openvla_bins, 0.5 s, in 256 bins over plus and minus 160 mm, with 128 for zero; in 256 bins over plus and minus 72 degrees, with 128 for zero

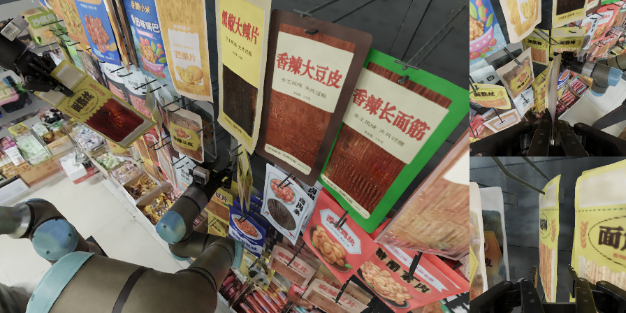R -37 21 916, 44 -56 71, 90 33 -29, 42. L -430 -168 692, 60 50 63, 10 73 -67, 2. Camera 1816, 1 -68 -73

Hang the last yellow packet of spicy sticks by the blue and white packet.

136 116 139 128 127 127 116 128 128 128 128 128 128 0
